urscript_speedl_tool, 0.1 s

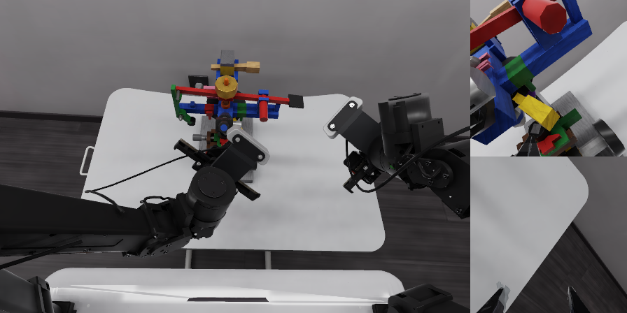R 266 493 299, 10 78 61, 63 -53 57, 42. L 5 499 304, 27 28 92, 79 48 -37, 0. Camera 700, 3 88 48, 100 -3 0

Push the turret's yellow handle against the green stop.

speedl(in_tool([-0.113, 0.055, 0.043, 0.06, -0.05, 0.36]), a=5) # right
rq_move(129) # right
speedl(in_tool([0.014, 0.013, 0.007, 0.00, 0.00, 0.00]), a=5) # left
rq_move(255) # left
